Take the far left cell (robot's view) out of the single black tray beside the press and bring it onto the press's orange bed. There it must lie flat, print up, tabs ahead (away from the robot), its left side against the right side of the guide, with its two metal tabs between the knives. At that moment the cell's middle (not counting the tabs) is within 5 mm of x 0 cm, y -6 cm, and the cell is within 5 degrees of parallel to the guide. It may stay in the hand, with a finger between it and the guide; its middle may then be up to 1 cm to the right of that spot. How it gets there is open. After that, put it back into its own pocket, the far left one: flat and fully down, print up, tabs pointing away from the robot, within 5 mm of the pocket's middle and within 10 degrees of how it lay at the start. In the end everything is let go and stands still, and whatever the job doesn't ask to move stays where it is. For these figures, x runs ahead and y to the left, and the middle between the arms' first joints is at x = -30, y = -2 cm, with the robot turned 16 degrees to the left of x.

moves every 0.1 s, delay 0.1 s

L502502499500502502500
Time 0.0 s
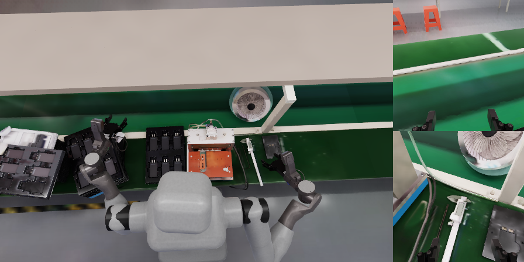C569 R595789323463558573590503544070e572765211 L403761370522528593597498477070e418783244

L503504499500505504500
L505509498500509508500
L507511497500511510500
L508514496499513512500
L509515497499514513500
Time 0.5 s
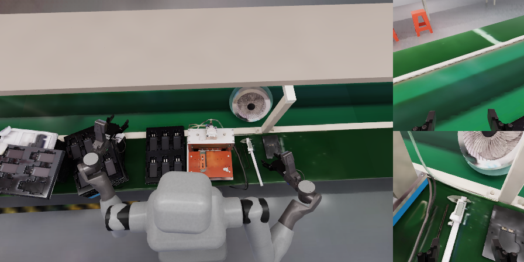C569 R595789323463558573590503544070e572765211 L406762369531529590593510464070e412781241

L508516497499515513500
L508516496499515513500
L507516496500514513500
L508515496500514513500
L509516496499514513500
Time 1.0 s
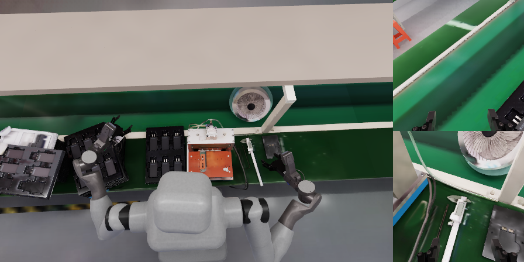C569 R595789323463558573590503544070e572765211 L411768367546537581575532443070e399776239

L508515496499515513500e469480498
L508514497500515513477e467478499
L507515496499514514477
L509516496499514514484
L509513497500515514500
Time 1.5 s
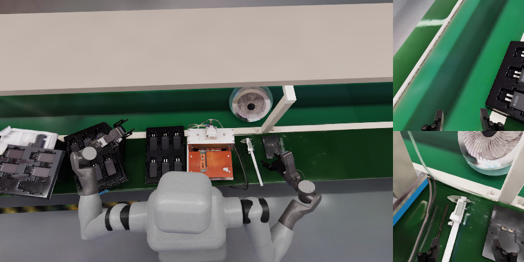C569 R595789323463558573590503544070e572765211 L415775365555548568548548427049e386767241

L508512497500515513500e473475507
L507512497500515513500e472471507
L507514496500515514500
L508514497500514513500
L508512497500514513500e482476513
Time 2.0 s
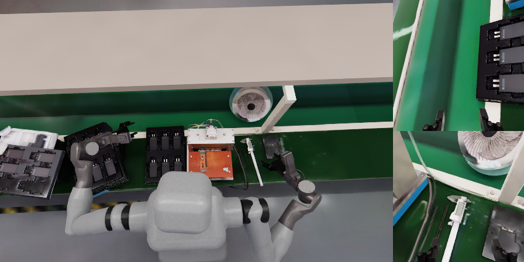C569 R595789323463558573590503544070e572765211 L420781363559561553515557419047e376757246

L508512497500515513500e481473515
L507512497500515514500
L507512497501514514500
L508511498501515513500
L508511498500515513500e492484519
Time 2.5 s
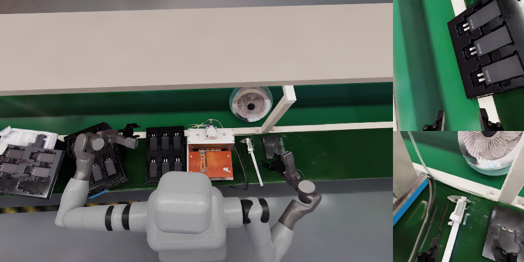C569 R595789323463558573590503544070e572765211 L424787361555574540479558421047e370749254

L508510499501514513500e492483519
L506510498501514514500
L508511497500515513500
L510510498501515513500
L510510498501515513500e499491520
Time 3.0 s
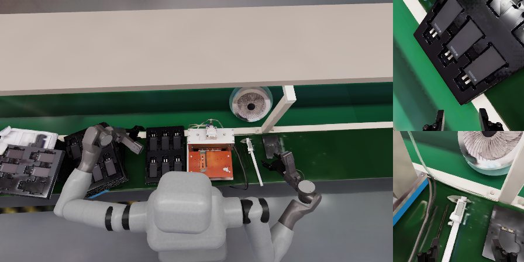C569 R595789323463558573590503544070e572765211 L428793359544585528446550432047e370746263

L511509498501515512500e498488520
L507509498501515513500
L509510498501515513500
L511510498501515513500
L511510497500515513500e503493521
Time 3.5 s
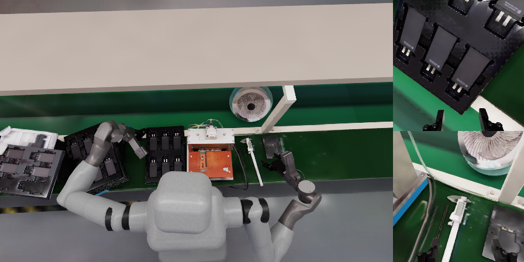C569 R595789323463558573590503544070e572765211 L431799357529594520420535451047e372744272

L512509497501515513500e502489521
L508509498501515513500
L510509497500515512500
L509509498501513511500
L505506499501510509500
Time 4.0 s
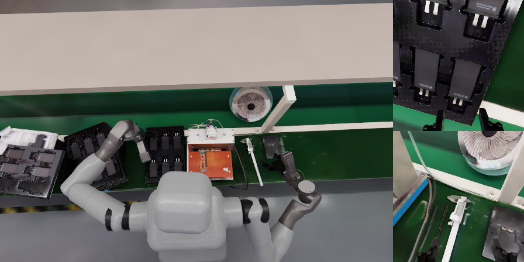C569 R595789323463558573590503544070e572765211 L436805355512598516405516474047e375742281

L505505498500508507500e502488513
L504504500500507507500
L505505500501508507500
L503504500501506505500
L503503498500505504500e501488509
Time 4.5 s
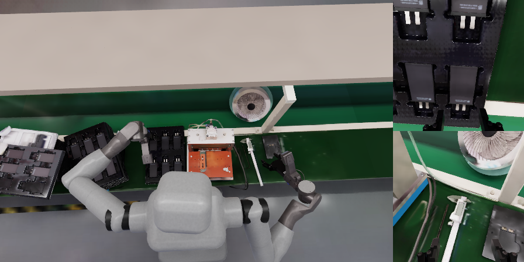C569 R595789323463558573590503544070e572765211 L438807355502599517401504488047e376738288

L503503499500505505500e501486511
L502501500500504503500
hold
hold
hold
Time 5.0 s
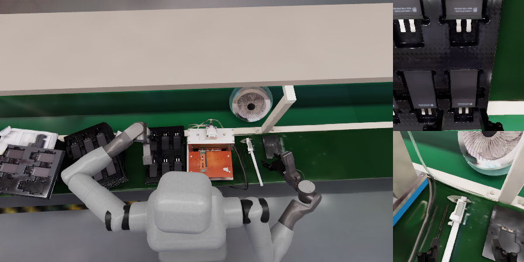C569 R595789323463558573590503544070e572765211 L439808354499599517400500494047e377735290

hold
L498505500
L497509499
L496516497
L497518497e499492502
L497517497e498489504
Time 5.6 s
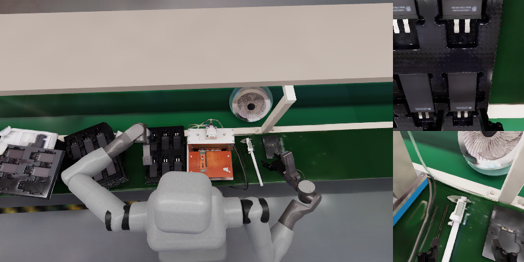C569 R595789323463558573590503544070e572765211 L439812354500599517400501494047e377735290

L495508500
L497506500
L499507500
L500508499e501493504
L501507498e500491505
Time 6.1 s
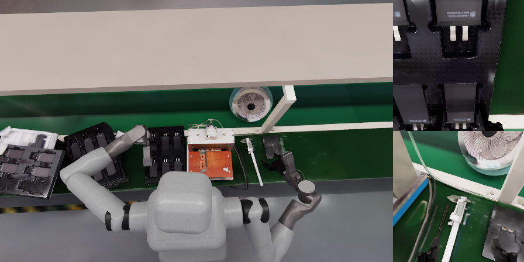C569 R595789323463558573590503544070e572765211 L438817354499599517400500493047e376733291

L499505501
L499506501
L500507500
L501505499
L501503498e501496503
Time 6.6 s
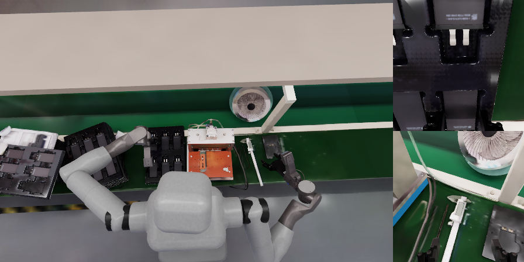C569 R595789323463558573590503544070e572765211 L437820354499599517400500493047e377731292

Le500496502
hold
hold
hold
L500501499500501500488
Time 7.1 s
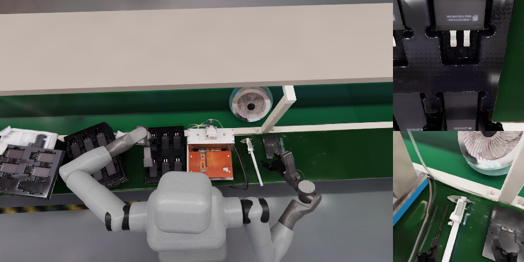C569 R595789323463558573590503544070e572765211 L437820354499599517400500493047e377730293

L500501499500501500488
L501501499500500500491
L502501499500500500494
L502501499500500500494
L502501499500501500494
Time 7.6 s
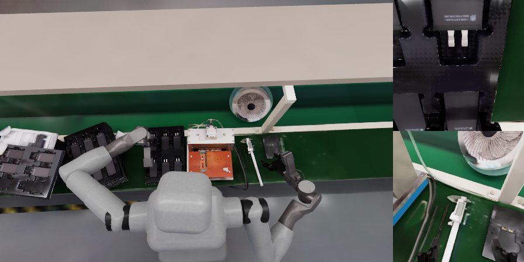C569 R595789323463558573590503544070e572765211 L437820354498598517400500494041e377730292

L502497499500501500504
L501493500
L501488500
L500485502
L502475501e497483502
L503467499e496478502
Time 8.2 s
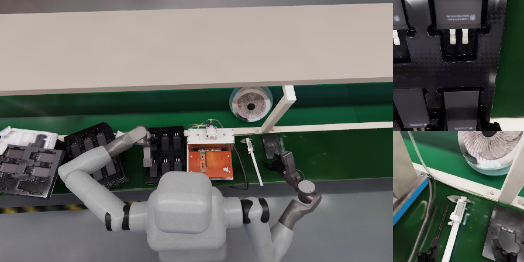C569 R595789323463558573590503544070e572765211 L438816353499599516400500494041e376728292

L507462494
L513462487
L521470482
L523477481501502500500e501482505
L523483479e503480507
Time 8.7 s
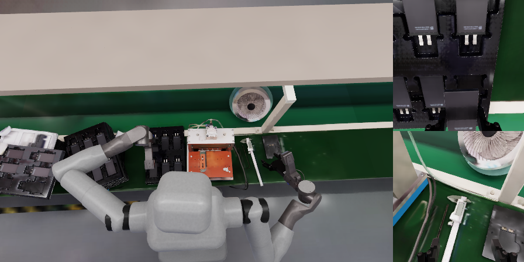C569 R595789323463558573590503544070e572765211 L444801346499599516400500494041e375721293

L521484479
L522486477501502500500
L525487475
L516490486e506482509
L517489486e508477511
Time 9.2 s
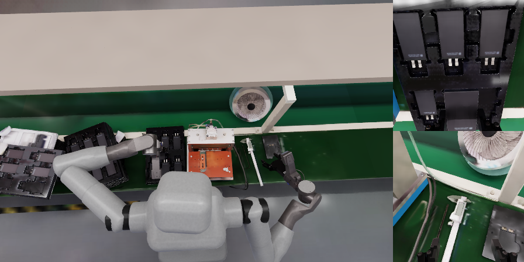C569 R595789323463558573590503544070e572765211 L455796333500599516400500495041e378716297

L517488482502502501500
L524487475501503501500
L515491485e511483511
L519491489e515479514
L523490487
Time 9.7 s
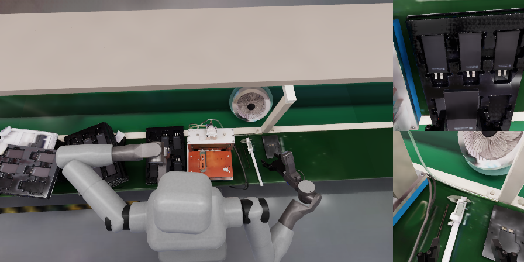C569 R595789323463558573590503544070e572765211 L463791324499599516400500496041e383708303

L530489481501503500500
L519492489
L522494494e524478515
L529494495e535473520
L534493498
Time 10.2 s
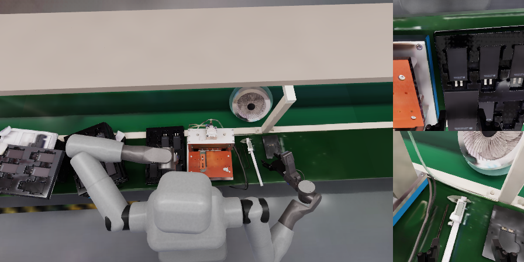C569 R595789323463558573590503544070e572765211 L475788317500599515400500498041e394702310

L521496500
L523497502
L531498503e538481511
L539498502e546477512
L521497507
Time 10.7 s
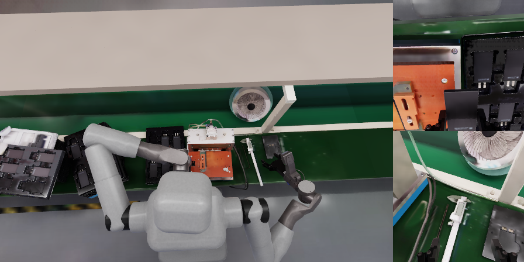C569 R595789323463558573590503544070e572765211 L490788315500599515400500498041e412696317

L522498505
L530499504e536487504
L539498503e544484503
L523497507
L523498505
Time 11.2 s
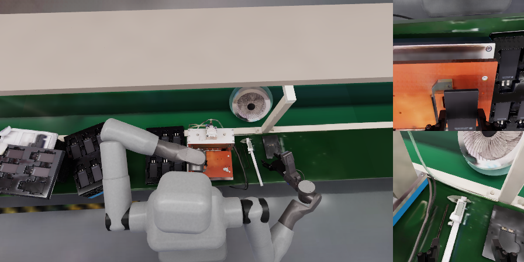C569 R595789323463558573590503544070e572765211 L504787315500599516400500498041e429690319

L528498504e530492498
L531498502e533491497
L520498505
L516500504
L515500504
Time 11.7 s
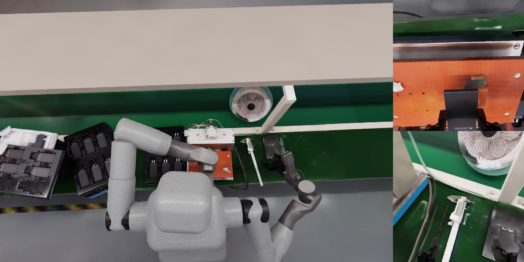C569 R595789323463558573590503544070e572765211 L515787316500599517400500498041e441688318

L514500502
L512500501e513495497
L510500501e510499498
L505499504
L504501502
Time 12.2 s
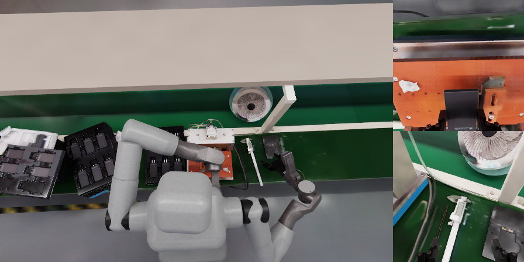C569 R595789323463558573590503544070e572765211 L521788316499599517400500498041e446689317

L505502501
L507504501
L507504502
L505502499
L503499499
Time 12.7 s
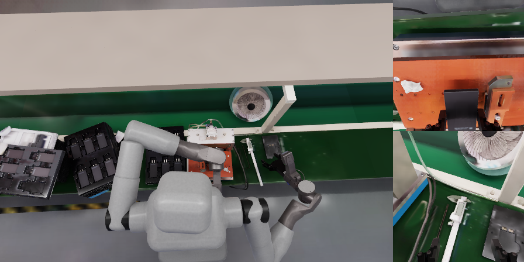C569 R595789323463558573590503544070e572765211 L523790318499599517400499498041e446696320

L501498500
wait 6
L499503502
L498507504
L497511506
L496512508
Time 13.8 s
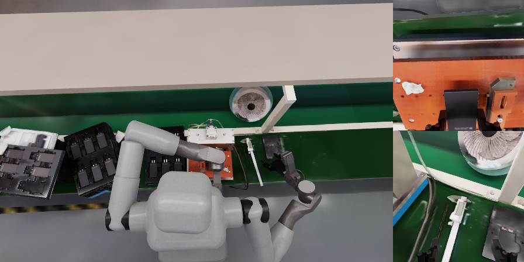C569 R595789323463558573590503544070e572765211 L523791318500599517400500499041e446697320

L496508509e501493498
L496505509e501490498
L497501509
L498501507
L499500508
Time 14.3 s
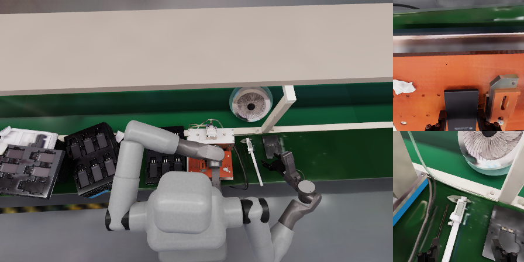C569 R595789323463558573590503544070e572765211 L522794321500599517400500499041e446696320

L499500508
L499501507
L499502506e502494498
L499503505e502494498
L498502504
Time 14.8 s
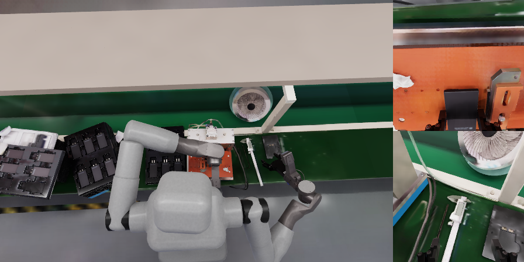C569 R595789323463558573590503544070e572765211 L522794324500599516400500499041e446695319

L499502501
L499501501
L499501501
L499501501
L499501501
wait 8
L499500498
L500499495
L502498487
L504498479
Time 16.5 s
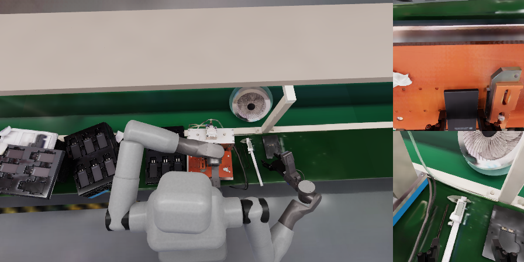C569 R595789323463558573590503544070e572765211 L521794324500598518400500498041e446694319

L505491478
L505483483
L500480491
L494482495
L481489496e484478495
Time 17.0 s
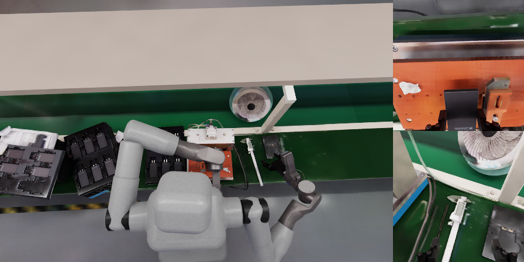C569 R595789323463558573590503544070e572765211 L521789317499599517400499498041e444694319

L471494496e477476494
L462497500
L462499499
L462500498
L477499498
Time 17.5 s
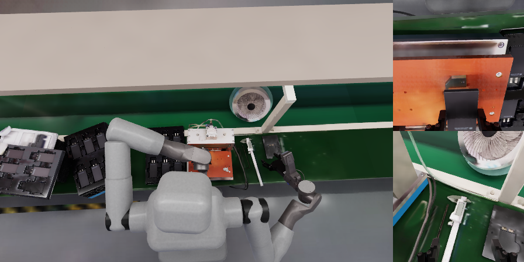C569 R595789323463558573590503544070e572765211 L506787316500599517400500498041e432687318

L477499497e483485492
L471499498e477483489
L461499499
L475499499
L475499498
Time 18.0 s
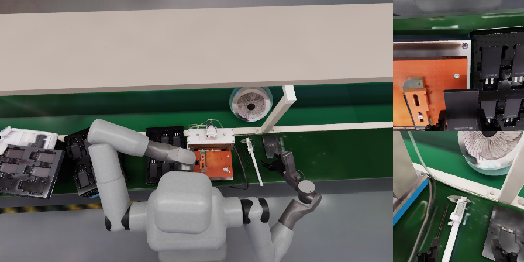C569 R595789323463558573590503544070e572765211 L491788316499599517400500498041e419682314

L470500499e473490486
L463500499e468489482
L475499500
L476502504
L471504509
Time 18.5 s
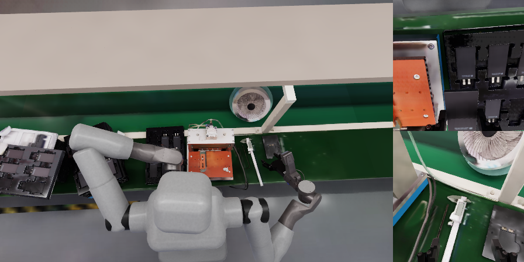C569 R595789323463558573590503544070e572765211 L478788317499599517400500498041e407679309

L464505510
L478503506
L481505511
L478508518
L472510524500497500500
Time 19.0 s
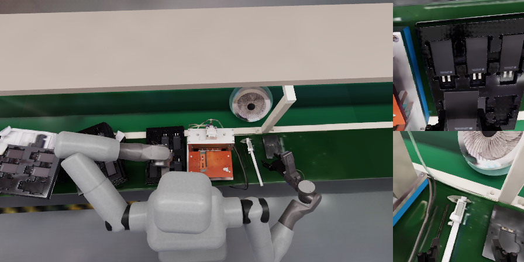C569 R595789323463558573590503544070e572765211 L465791323500599517400500500041e396680303

L483506516e482517495
L484507517e482521496
L483510521
L478512526
L484508517e488517496
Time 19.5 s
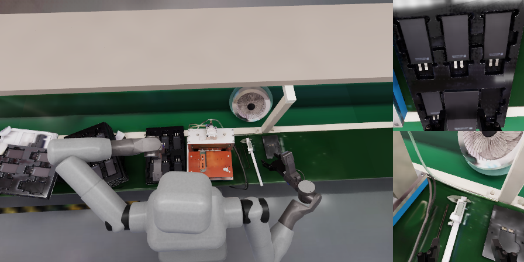C569 R595789323463558573590503544070e572765211 L455795334499599517400500498041e387687300

L484508517500498500500e487521496
L483510522
L477512527
L484508517500498500500
L484510516e492517498
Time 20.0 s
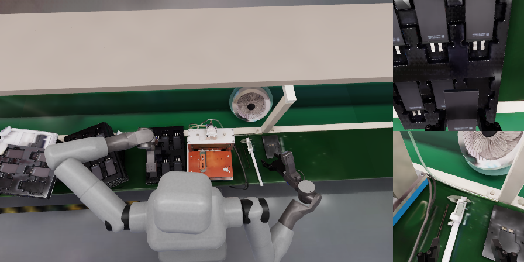C569 R595789323463558573590503544070e572765211 L446800344499599517400499496041e383694299

L484513519e492521499
L483514520500498499500
L490515514
L493515509
L495515504
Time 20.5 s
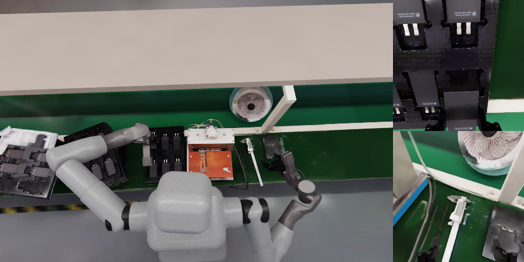C569 R595789323463558573590503544070e572765211 L439807353499599517400500495041e381700299

L497512503
L498509503e498512501
L499506503e498511500
L500505502
L500505502
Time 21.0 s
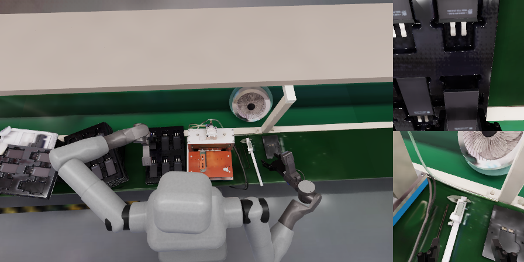C569 R595789323463558573590503544070e572765211 L438812354499599517400499495041e381704300

L501506502
L501507501
L501505501
L500503500
hold
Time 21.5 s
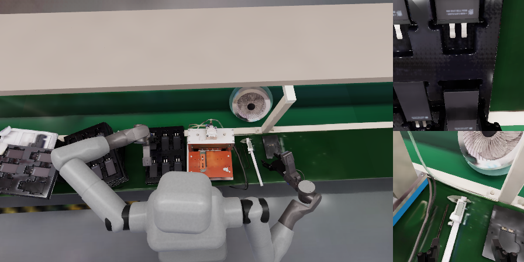C569 R595789323463558573590503544070e572765211 L438815354499599517400500495041e381705301

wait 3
L501503500500499500500
L501506499
L501505499
L501505499
L500506500
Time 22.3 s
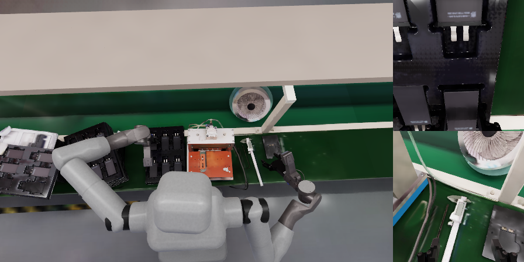C569 R595789323463558573590503544070e572765211 L438817354499599517400500494041e382706301

L500506499
L500507499
L500507500
L500506499e499508499
L500503500e498506498
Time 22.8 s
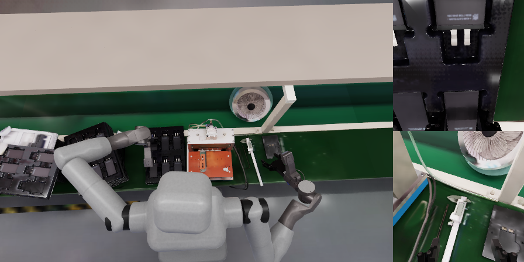C569 R595789323463558573590503544070e572765211 L438820354499599517400500494041e382708302

hold
hold
hold
L500501499500499500514
L500501499500499500506
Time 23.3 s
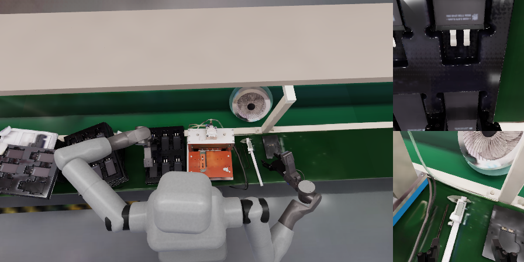C569 R595789323463558573590503544070e572765211 L438820354499599517400500494042e382709302

hold
hold
hold
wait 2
L500495499
L500490500
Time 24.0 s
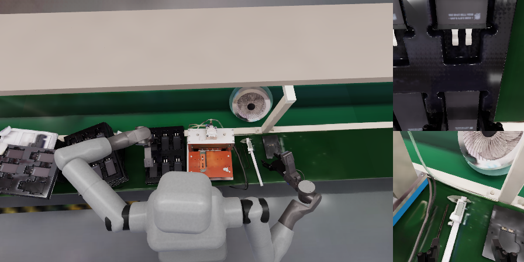C569 R595789323463558573590503544070e572765211 L438820354498599517400500493047e382709301

L501481500
L502474502
L503465500
L503459497
L503466498
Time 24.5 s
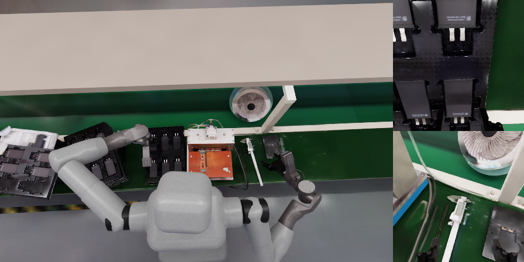C569 R595789323463558573590503544070e572765211 L437810351498599515400499493047e380705299

L503475501e493495490
L502486501e496499495
L503493502
L502497501
L502497501
